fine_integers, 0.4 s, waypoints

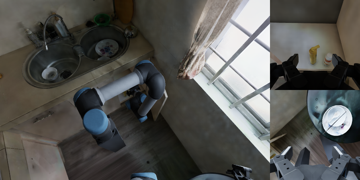R 326 -249 1078, 1 1 -100, -66 -75 -1, 85. L 381 586 371, -2 76 -65, 100 3 0, 75. Camera 80 -2 1678, 23 38 -89, 86 -51 0
32642,-24947,107756,-29278,11089,-21,8494,38147,58565,37148,-16787,-17378,-7714,7481

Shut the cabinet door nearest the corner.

32644,-24948,107758,-29278,11089,-22,8500,38548,56795,41444,-18184,-16726,-7732,6289
